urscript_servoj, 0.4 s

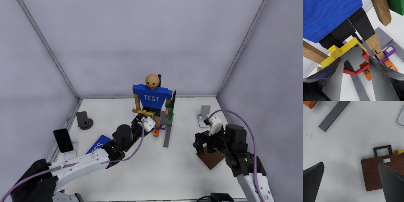R joints -3 47 49 -40 -20 -15, 250 -269 212, 76 31 -57, 37 -93 -1, 89. L joints -47 86 48 34 -11 28, 354 -1 247, 81 -59 -4, -53 -70 -47, 40. Camera -79 -18 836, 69 -1 -72, -2 -100 0
servoj([-0.0479, 0.8222, 0.8547, -0.7060, -0.3511, -0.2582]) # right
rq_move(2) # right
servoj([-0.8159, 1.4931, 0.8453, 0.5980, -0.1846, 0.4803]) # left
rq_move(143) # left

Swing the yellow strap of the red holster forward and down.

servoj([-0.0483, 0.8205, 0.8553, -0.7031, -0.3495, -0.2580]) # right
rq_move(0) # right
servoj([-0.8563, 1.4564, 1.0177, 0.3052, -0.4508, 0.1329]) # left
